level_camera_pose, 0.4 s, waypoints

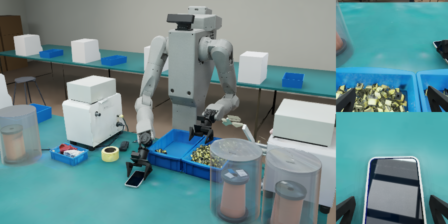R -167 898 1463, -22 69 -69, -95 1 31, 89. L 163 746 1587, -41 36 -84, -90 2 44, 89. Camera 923, 0 34 94, 100 0 0
R458725616478569431405501531089 L541686647459536416410502544089

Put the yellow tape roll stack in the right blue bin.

R459713616478567429405501530090
